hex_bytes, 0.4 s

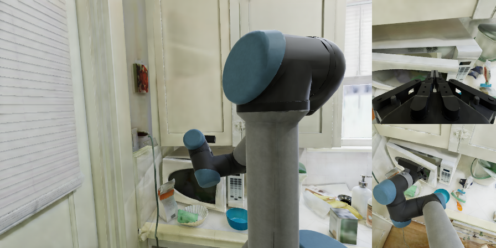R 105 275 846, 29 57 77, 93 1 -36, 1. Camera 554, 0 9 100, 100 3 0

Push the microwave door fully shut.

77C8078AD800800800FFE
